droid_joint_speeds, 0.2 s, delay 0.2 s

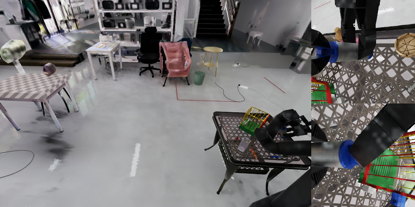R joints 11 -60 12 -139 -51 50 4, 348 -144 87, 45 56 -70, 75 -66 -6, 41. L joints -48 21 -59 -112 -56 -32 -75, 376 -117 163, 32 -48 -82, 29 87 -40, 12. Camera -163 1197 1055, 77 -23 -59, -29 -96 0

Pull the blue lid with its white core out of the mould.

[0.00, 0.00, 0.00, 0.00, -0.01, -0.01, 0.00, 1.00, -0.06, 0.02, 0.04, -0.01, 0.11, -0.01, -0.05, 1.00]
